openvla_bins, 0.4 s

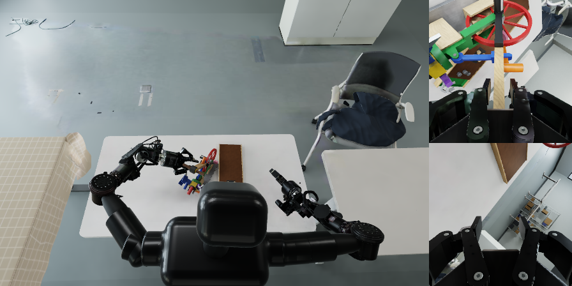R 301 156 1211, -33 -41 85, -61 -60 -52, 58. L -96 104 1182, 83 22 51, 36 -91 -21, 31. Camera 1267, 2 -54 -84

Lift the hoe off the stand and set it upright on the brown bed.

128 128 128 128 128 128 165 135 130 133 128 128 128 93
